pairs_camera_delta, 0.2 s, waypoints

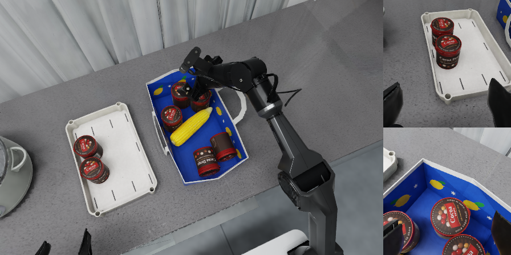R -6 -136 744, -59 -7 80, 52 -80 31, 79. L -259 240 540, -16 -54 83, 98 -17 7, 75. Camera 793, -1 -41 -91

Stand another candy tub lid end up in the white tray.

R: position x=-17 y=+3 z=+45 rotation rx=+1.7 ry=-0.7 rz=+0.5 grip=+1 | L: position x=+0 y=+0 z=+0 rotation rx=-0.2 ry=+0.4 rz=-0.8
